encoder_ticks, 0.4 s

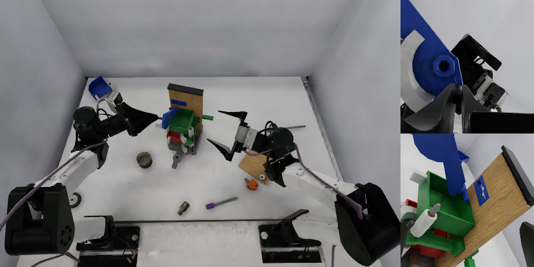R joints 25 72 28 56 -46 -29, 286 -54 255, 33 93 14, 73 -34 60, 92. L joints 0 77 38 36 59 -91, 319 144 263, 52 -85 -2, 7 2 100, 7. Camera -109 9 852, 53 -2 -85, -2 -100 1
2327,2871,2367,2684,1529,1723,92,2044,2924,2476,2458,2717,1011,7

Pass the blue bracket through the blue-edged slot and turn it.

2327,2871,2367,2684,1529,1723,93,2034,2920,2504,2464,2730,1024,0
